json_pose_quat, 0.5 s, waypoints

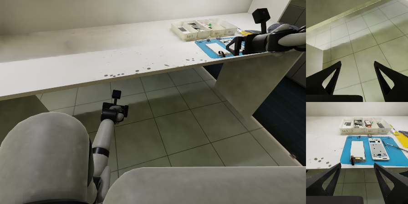R 629 -296 67, 85 23 -47, 26 -97 0, 89. L 598 275 -290, 75 13 -64, -1 -98 -20, 89. Base. Camera 63 62 318, 69 0 -72, 0 -100 0
{"right": {"position": [0.629, -0.296, 0.067], "rotation": [0.067, -0.849, -0.111, -0.512], "gripper": 0.089}, "left": {"position": [0.598, 0.275, -0.290], "rotation": [0.089, -0.906, 0.045, -0.412], "gripper": 0.089}, "base": [0.000, 0.000, 0.000]}

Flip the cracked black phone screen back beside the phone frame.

{"done": true}
